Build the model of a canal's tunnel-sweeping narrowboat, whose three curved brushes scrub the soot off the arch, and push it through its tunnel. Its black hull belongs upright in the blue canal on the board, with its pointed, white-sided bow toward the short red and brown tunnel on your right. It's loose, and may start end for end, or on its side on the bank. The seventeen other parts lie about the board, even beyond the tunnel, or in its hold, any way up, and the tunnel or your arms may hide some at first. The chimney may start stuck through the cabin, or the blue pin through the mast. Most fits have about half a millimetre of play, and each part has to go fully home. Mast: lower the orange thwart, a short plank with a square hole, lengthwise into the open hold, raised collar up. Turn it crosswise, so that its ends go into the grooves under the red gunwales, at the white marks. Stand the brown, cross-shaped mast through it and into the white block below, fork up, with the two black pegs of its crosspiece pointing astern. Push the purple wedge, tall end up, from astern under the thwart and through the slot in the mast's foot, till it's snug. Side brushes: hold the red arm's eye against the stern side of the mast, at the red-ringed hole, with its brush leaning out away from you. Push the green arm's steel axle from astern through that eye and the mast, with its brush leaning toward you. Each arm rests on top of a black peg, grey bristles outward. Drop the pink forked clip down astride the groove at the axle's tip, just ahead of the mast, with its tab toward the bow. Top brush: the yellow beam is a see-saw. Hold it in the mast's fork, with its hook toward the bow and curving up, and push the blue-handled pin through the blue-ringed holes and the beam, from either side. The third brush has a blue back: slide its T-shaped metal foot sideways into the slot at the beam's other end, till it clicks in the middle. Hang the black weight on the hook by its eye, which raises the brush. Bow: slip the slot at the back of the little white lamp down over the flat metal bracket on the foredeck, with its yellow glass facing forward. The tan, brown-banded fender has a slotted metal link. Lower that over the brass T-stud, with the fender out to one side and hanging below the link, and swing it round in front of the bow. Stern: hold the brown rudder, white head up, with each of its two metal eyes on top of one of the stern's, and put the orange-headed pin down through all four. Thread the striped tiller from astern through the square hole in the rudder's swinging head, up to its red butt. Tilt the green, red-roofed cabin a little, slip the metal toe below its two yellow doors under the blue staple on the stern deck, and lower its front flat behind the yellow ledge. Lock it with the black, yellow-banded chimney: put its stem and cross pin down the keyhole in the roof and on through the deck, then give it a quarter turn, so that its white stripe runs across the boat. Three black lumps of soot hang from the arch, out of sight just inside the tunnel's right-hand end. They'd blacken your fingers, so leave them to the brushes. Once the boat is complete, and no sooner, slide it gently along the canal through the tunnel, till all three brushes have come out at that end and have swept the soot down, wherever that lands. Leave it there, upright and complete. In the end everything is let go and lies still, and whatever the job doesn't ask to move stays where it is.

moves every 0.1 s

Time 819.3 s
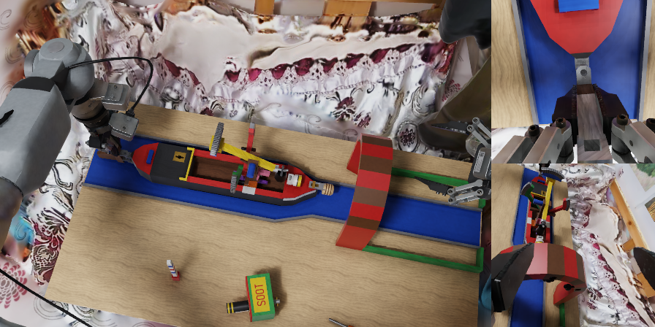C566 R572707346427549548528457586085e657678226 L437779380504600499481500402014e414679296

L502500501
L502500501
L502500501
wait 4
L501501500
hold
L500502499
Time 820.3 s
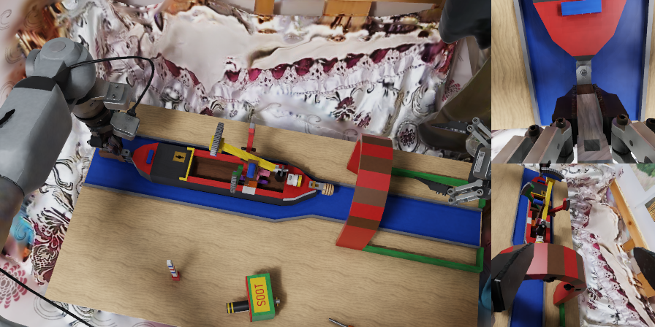C566 R572707346427549548528457586085e657678226 L438779380504600500481500402014e414679296

L500503499500500499490
L500503499
L499503499e502494501
Le502493501
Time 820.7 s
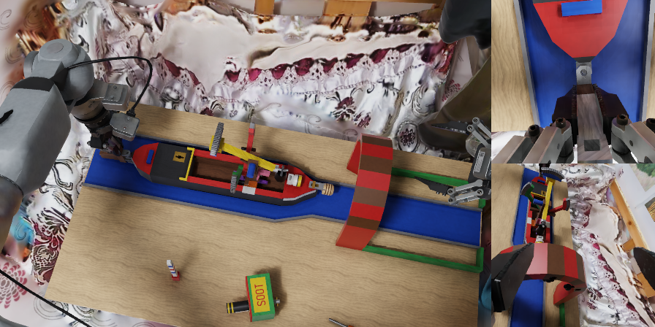C566 R572707346427549548528457586085e657678226 L438780380505600500481501402014e414678296

hold
hold
hold
hold
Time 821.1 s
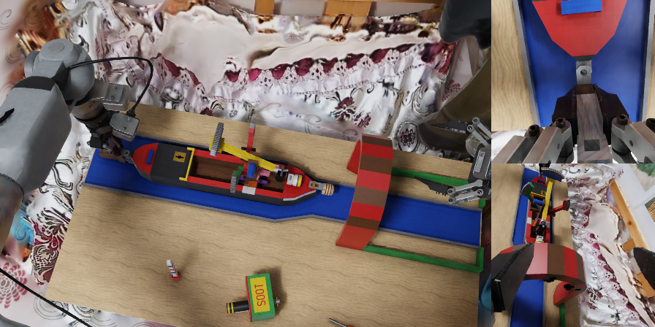C566 R572707346427549548528457586085e657678226 L438780380505600500481501402014e415678296

hold
hold
L501501498
hold
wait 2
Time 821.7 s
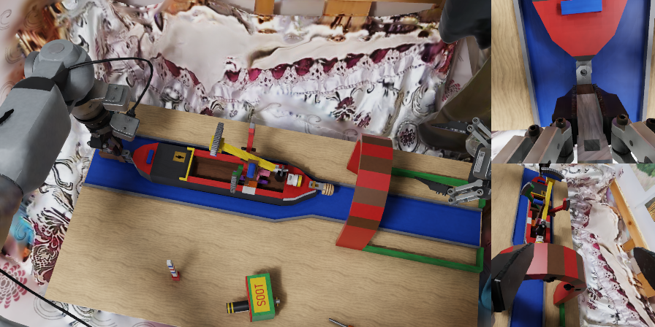C566 R572707346427549548528457586085e657678226 L438780380505600500481501402014e415678296

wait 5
L500501499500500501528
L500501499500500501528
L500500499500500500523
L499499501500500500507
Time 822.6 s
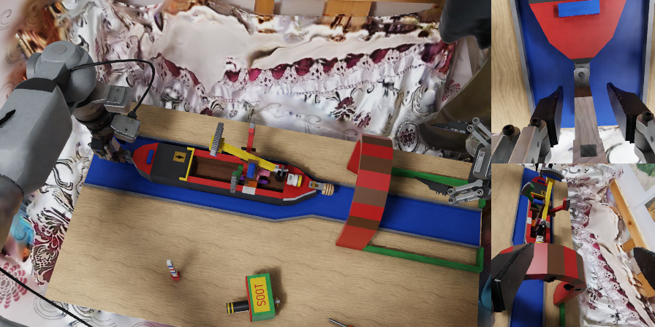C566 R572707346427549548528457586085e657678226 L438781380504600500481501402040e415677296

L499499501
hold
hold
L500494501
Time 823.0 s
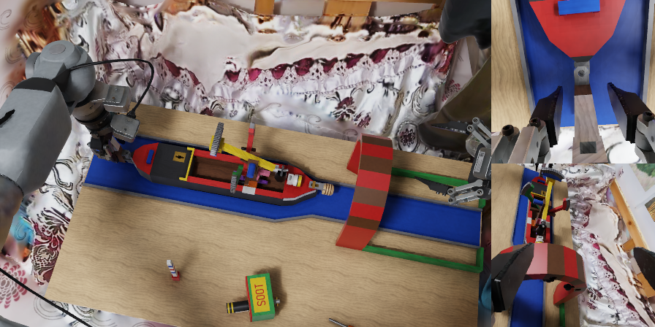C566 R572707346427549548528457586085e657678226 L438780380504600500481500402040e414677296

L499489501
L497481502
L495476502
L495474503
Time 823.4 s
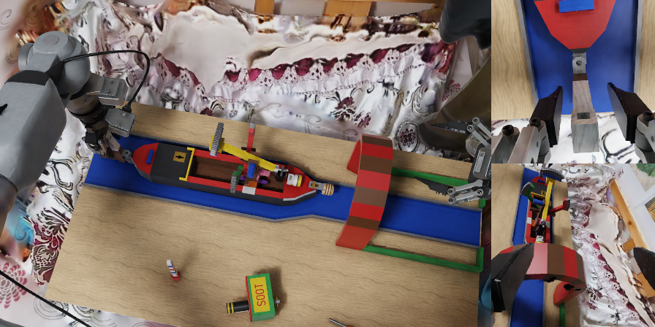C566 R572707346427549548528457586085e657678226 L436773380504600499481500402040e414674295

L497474504
L497474503
L496474503e499482498
L495478503e500482498
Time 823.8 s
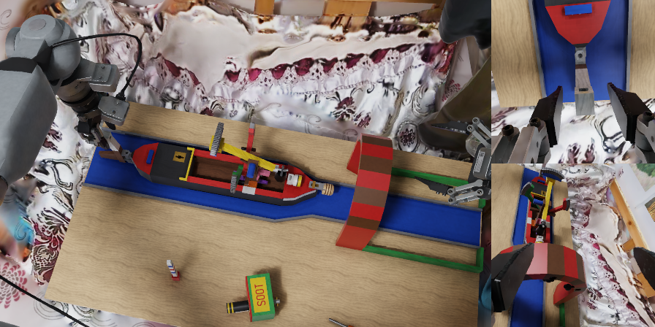C566 R572707346427549548528457586085e657678226 L436764381505600500481501402040e413670295

L493482503
L497491501
L499496501
hold
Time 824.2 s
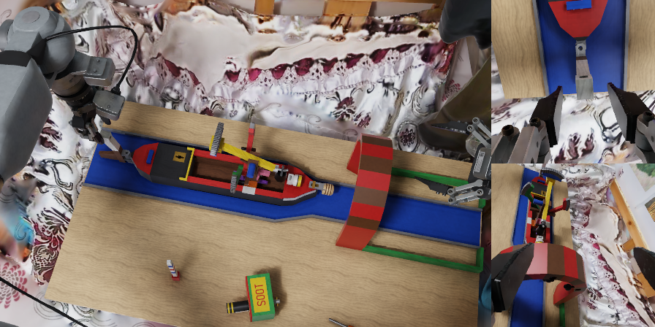C566 R572707346427549548528457586085e657678226 L434761381504600500481501402040e413667294

hold
R499503498501498496500 L500494500500499499500
R499506496502497492500 L500488500
R496509492504494488500 L499484501501495493500
R493512488506492485500 L499484500502490487500
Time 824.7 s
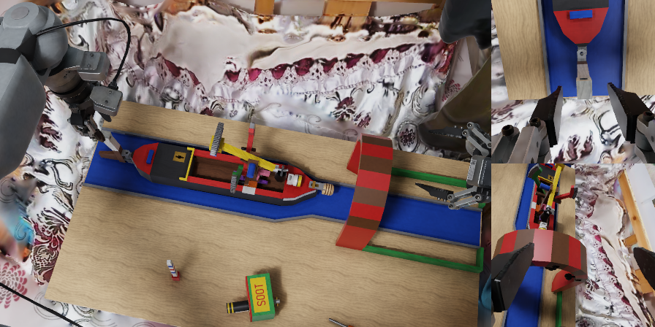C566 R572711345432557547517450585085e657677227 L435756381511599501486502401040e411666292

R491513485506490485500 L494485498503488486509
R490514483506489485500 L497485497503488486509e478495480
R491515483506488486500 L500484495502489486519e480494480
R489515482505487486500 L495484494502489487515
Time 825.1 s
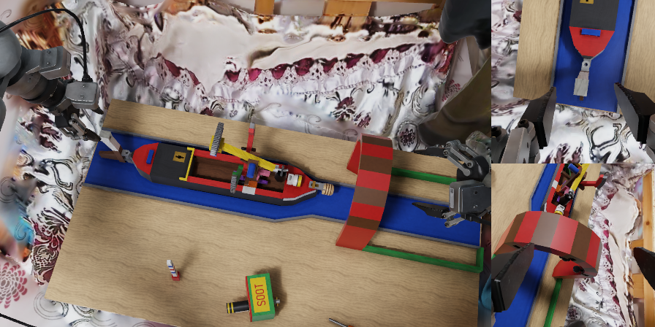C566 R570718338439567542492442581085e657677227 L434750380530595508504507400055e402665284

R490517482505487487490 L495485492502489486524
R489517481506486488490 L498484492502489486517
R491520480505486488484 L499484492502489486523
R490521479504486488489 L498484491503490486515
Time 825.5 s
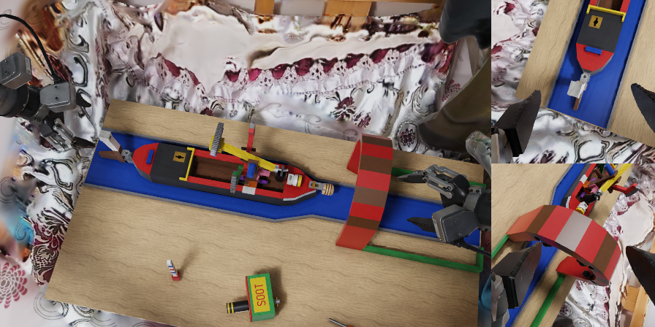C566 R567725331444574537467439572072e657677229 L433744377547587517521508403082e393668273

R489521479504485489485 L497486490502489486511
R489521479504484489489 L498487489502489486505
R490522479503483490485 L499487489502490486500
R490521479503483491489 L498487489502490486500
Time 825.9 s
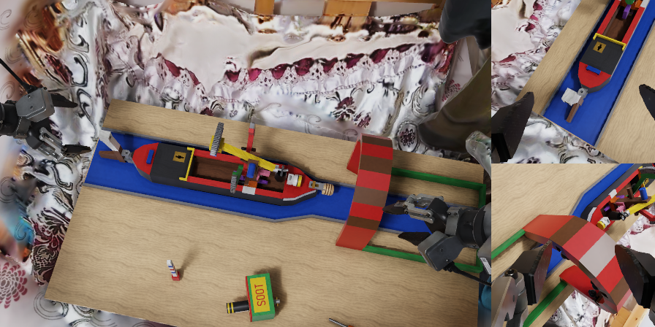C566 R564733324449580530443442557055e657677231 L432738373560575529538505408090e386671260

R491522479503483491485 L498489490502489486500
R490521479502483491489 L498490490502489486500
R490521479502483491485 L499491490501489486500
R491521480502482492489e499506511 L499491491501489486500
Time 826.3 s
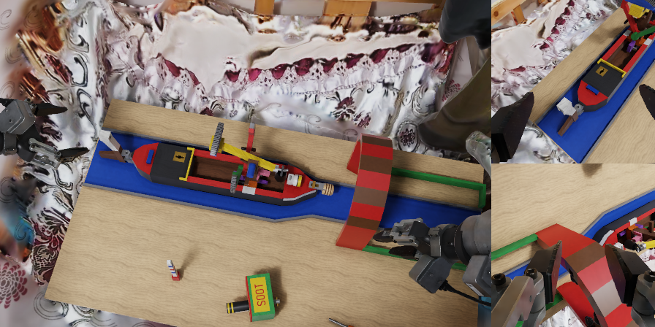C566 R561741316453586522424448538038e657677235 L431733370568560542553498415090e381674248

R491521479501482492487e498508512 L499493493502491488500
R491520481502483493491 L499495494502493491500
R491519481502482493494 L500498497500497496500
R492519481501482493500
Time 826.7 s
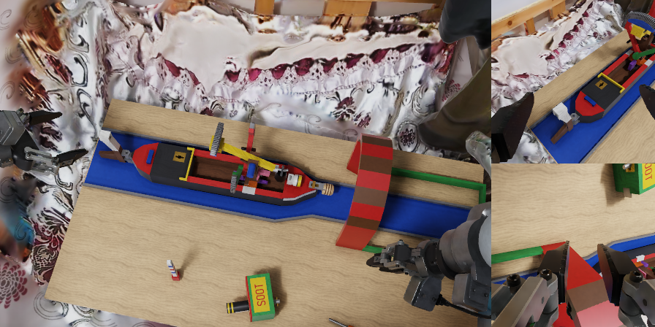C566 R559749309458590514411456516027e656679240 L431731368570553548559494420090e380676241

R492520482500482493500
R493520482500482493500
R494519483500481493500
R494519483500481493500
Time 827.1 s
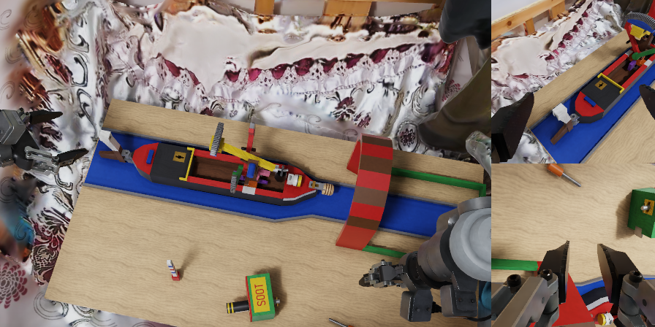C566 R557756303466594505406466491027e654679248 L431731368570553548559494420090e380676242

R494519484500482493500
R494518484500482493500
R495517485500481493500
R495517486500481493500
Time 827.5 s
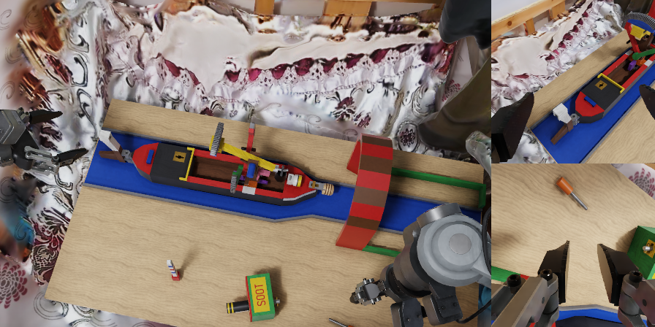C566 R553763298473596499409474467027e649674258 L431731368570553548559494420090e380676242

R501517487500481492500
R506517488500481490500e468434535
R506516489500482490500
R502515491500482492500
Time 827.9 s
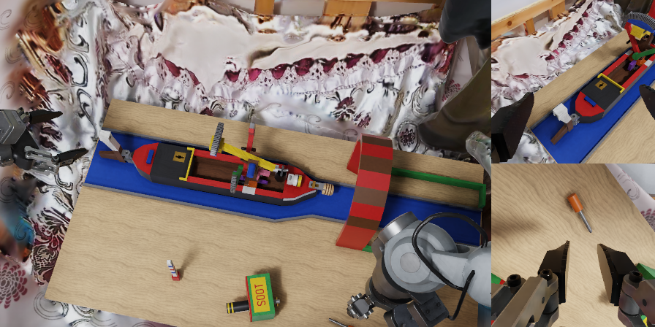C566 R553769294485599494419485443027e637652272 L431731368570553548559494420090e380676242

R501515491500482492500e462469531
R502514492500483491500
R501514493500483492500
R500513493499483493500e460482525
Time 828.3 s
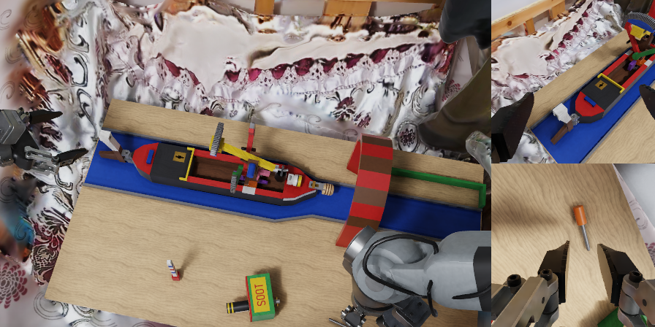C566 R553775292498600493435493424027e623643282 L431731368570553548559494420090e380676242

R502509495499490495500e467481516
R503506499501492495500
R503507499501490495500
R501507497500490495500e469488513
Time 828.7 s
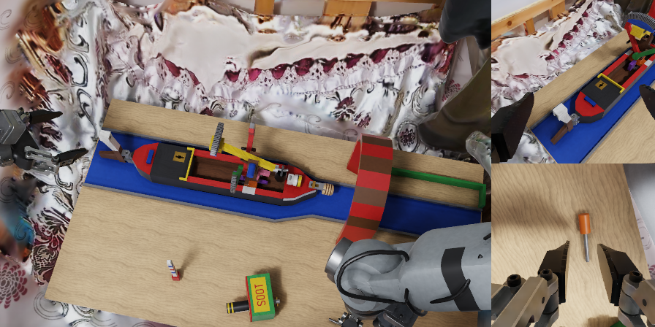C566 R554778291506600494446498416027e611638288 L431731368570553548559494420090e380676242

R500505496499493497500e468483509
R503504500500495497500
R503506500500496497500
R502507499500495498500e472489506
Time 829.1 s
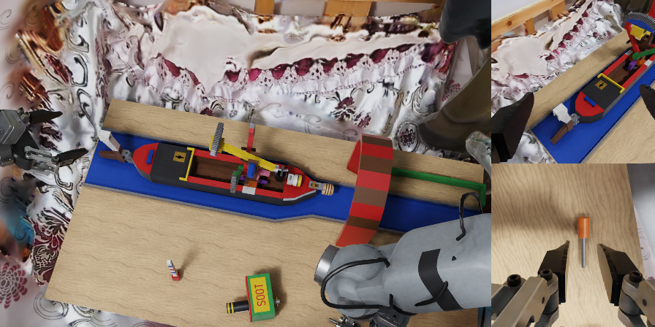C566 R554780290509599494453499412027e602634291 L431731368570553548559494420090e380676242

R501505499500497499500e470483502
R504500501
R503500500
hold
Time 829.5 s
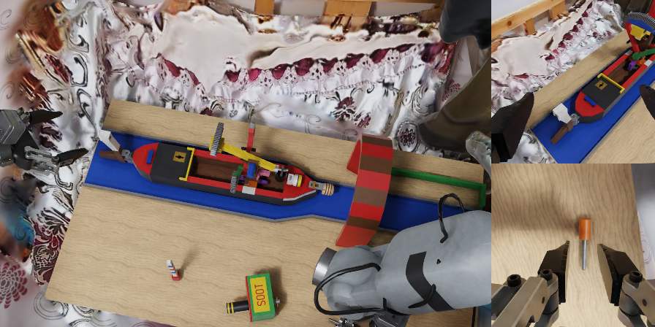C566 R554781291511599495455500411027e595631291 L431731368570553548559494420090e380676242

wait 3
R500504499
R500509498
R502512498500499500500e488503506
R502512499e487502506
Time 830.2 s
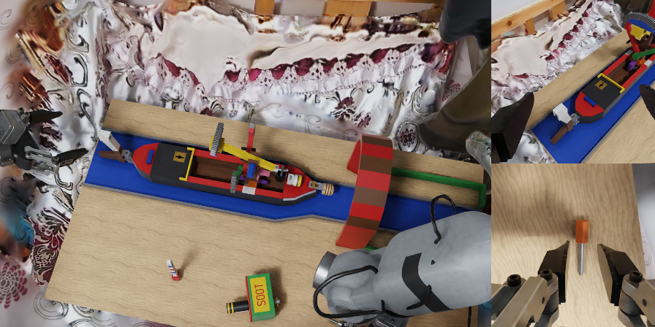C566 R554784290510599495455500411027e593632293 L431731368570553548559494420090e380676242

R503510500
R502508500
R501506500
R501505500
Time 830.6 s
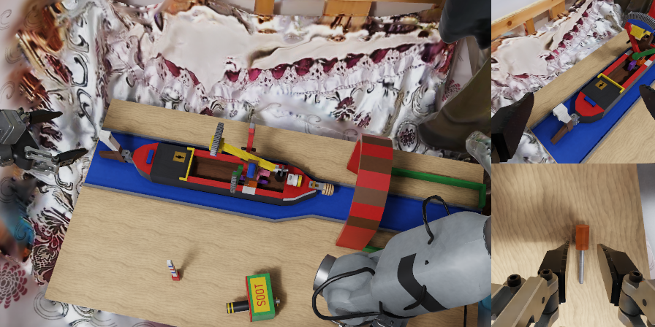C566 R555787290510599495455500411027e591634294 L431731368570553548559494420090e380676242

R501506501
R501507501
R501507500
R501504500501500500473
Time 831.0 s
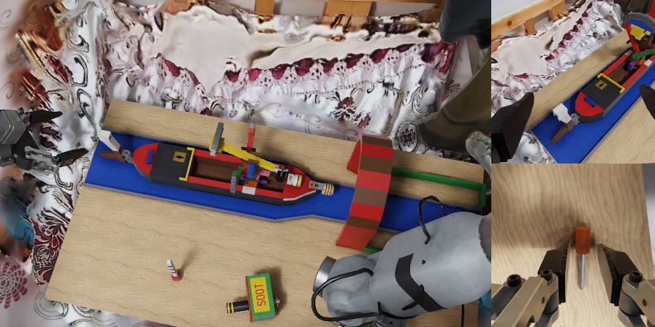C566 R555789290510599495455500411022e591636296 L431731368570553548559494420090e380676242

R501501501501499500473
R500500500500499500483
R500500499500500500490
R501500500500500500490
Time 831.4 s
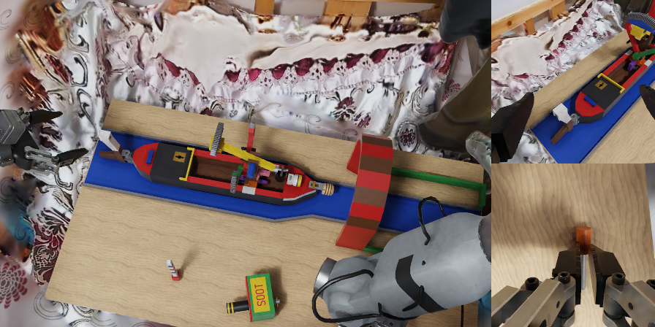C566 R555789290510599496456500410011e591635295 L431731368570553548559494420090e380676242

R501500500500500500490
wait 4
R500493500 L504499499503503502500
R500487500 L507497499506505504500
R498483501501505503490 L513494497509509507500
R498482501501509506490 L518490496512511509500
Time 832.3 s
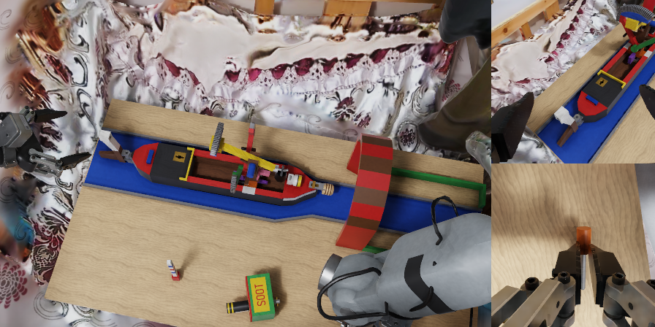C566 R555785290507600495452499413011e595632292 L433731367570554546552506415090e380676242

R498485502502513508490 L522487496513512509500
R498488503503516509490e523486479 L523487495513512510500
R499488504503516509490e522488479 L525486494513512510495
R499488505502516509490 L527484493513513509495
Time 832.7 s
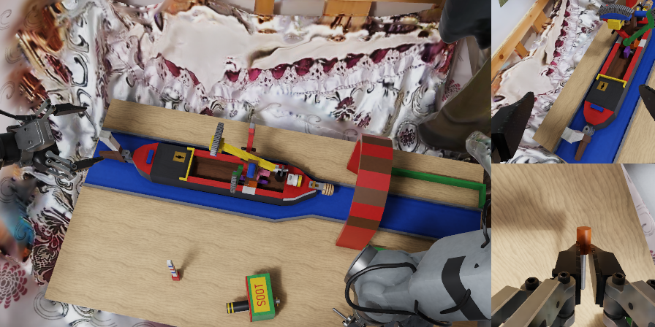C566 R554780291494600498434495425011e606628284 L442727365569557544534528410088e380675242

R497488506502517509490 L528484492513512509485
R497488507503517509490 L528484492513512509488
R497487508503516509490 L530482491513513509481
R497487508502517509490 L529483492513512510487
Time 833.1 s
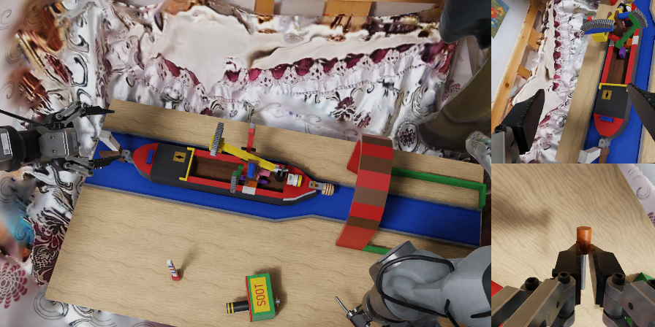C566 R552775294481598504419487443011e617627275 L452722363568560543513547413069e380674242

R496486510502517509490 L532482491514512510481
R496486511501517508490 L533482490513513509487e501503504
R495486512501517508490 L534482490513513509480e501503506
R494485514502517508490 L534483490513513509486
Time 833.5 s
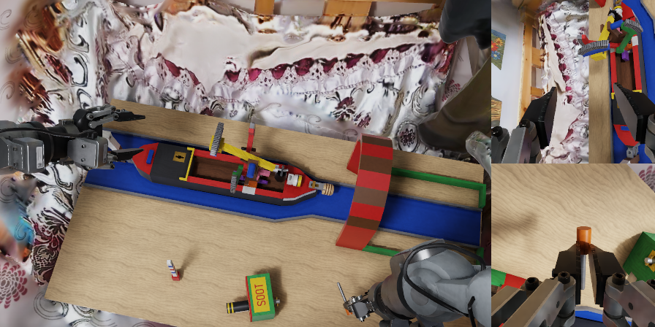C566 R550769298471595512409477464011e626628267 L464715359566562542490563423047e380674244

R494485514501517508490 L534484489513513509480
R494485515500517508490e519509483 L533483490513512509486
R494484517500517508490e518510484 L533483490513512510487
R492483518500517508490 L533483490513513510493
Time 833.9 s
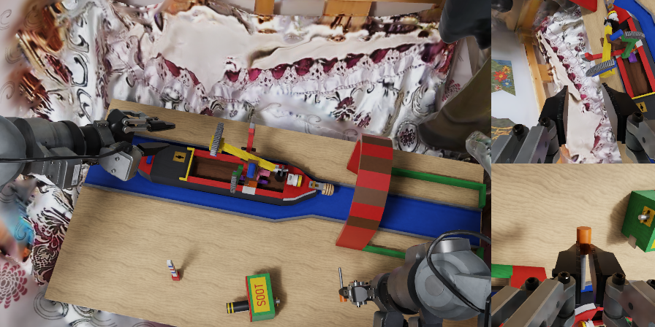C566 R547763303464591519407466488011e633631261 L477710356564565542468572438029e382673248

R492483520500517508490 L533484491513513510500
R493483520499517508490 L531486492513513510500
R493482521499517508490 L532486491513513509500e506500517
R492482522499517508490 L531486492513512509500e507501518
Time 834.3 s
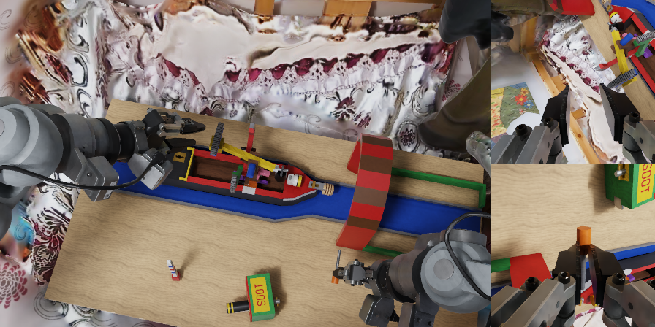C566 R544757310459588526411455512011e636633258 L489705354561566544448575459027e384671255

R492482522498516508490e509510496 L530490492512513509500
R492482523497516508490e508511497 L529491492512513510500
R491482523496516509490 L526492494513512510500
R491482523496516509490 L526491494513513510500
